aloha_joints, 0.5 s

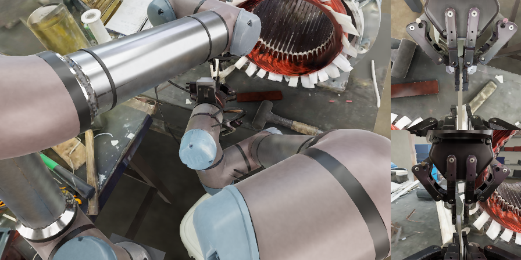R joints 133 -46 104 -212 -120 -166, 552 212 125, 90 17 -39, 19 -98 0, 5. L joints 69 -72 95 -113 -90 -31, 598 221 142, 0 0 -100, -18 98 0, 14. Camera 74 6 758, 42 29 -86, 32 -93 -16
[1.203, -1.256, 1.667, -1.970, -1.568, -0.534, 0.16, 2.316, -0.802, 1.809, -3.692, -2.086, -2.893, 0.06]

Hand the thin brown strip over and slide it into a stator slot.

[1.307, -1.368, 1.616, -1.807, -1.567, -0.429, 1.00, 2.246, -0.851, 1.911, -3.693, -2.180, -2.884, 0.00]
